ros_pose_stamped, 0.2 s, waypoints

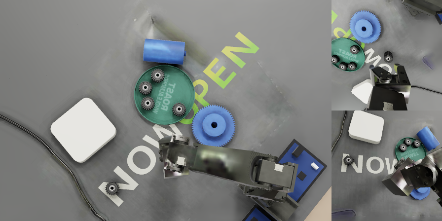R 102 48 52, 3 1 -100, -74 68 -1, 36. Camera 67 103 714, 12 -14 -98, -76 -65 0
pose: {position: {x: 0.1015, y: 0.0481, z: 0.0522}, orientation: {x: -0.402, y: 0.915, z: -0.001, w: 0.015}}
gripper: {position: 0.0360}

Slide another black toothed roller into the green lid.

pose: {position: {x: 0.0972, y: 0.0473, z: 0.0321}, orientation: {x: -0.409, y: 0.913, z: -0.001, w: 0.005}}
gripper: {position: 0.0256}
